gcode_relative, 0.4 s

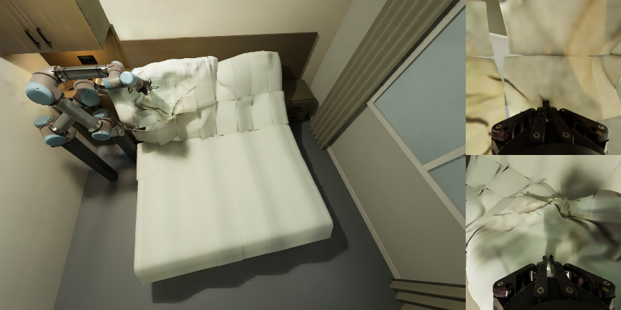R 29 -615 735, 65 -12 -75, -31 86 -40, 10. L 14 -645 353, -82 -43 -38, 33 17 -93, 1. Camera -1232 -929 1695, 49 -16 -86, -24 -97 5

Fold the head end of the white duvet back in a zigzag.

T1 G91 G1 X-45.0 Y8.3 Z-18.4 A-0.6 B0.0 C0.5 S0.0
T2 G91 G1 X-43.7 Y1.3 Z-12.6 A0.0 B0.0 C0.0 S1.1
